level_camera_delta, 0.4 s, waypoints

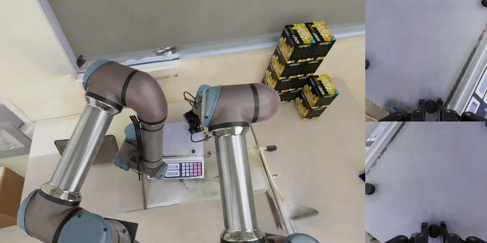R 53 1199 672, -18 98 -11, -54 0 84, 18. L -150 1204 537, 17 98 11, 56 0 -83, 18. Camera 1322, 0 85 52, 100 0 0

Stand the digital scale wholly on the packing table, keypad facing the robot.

R473500503500490500482 L488499489500490500482
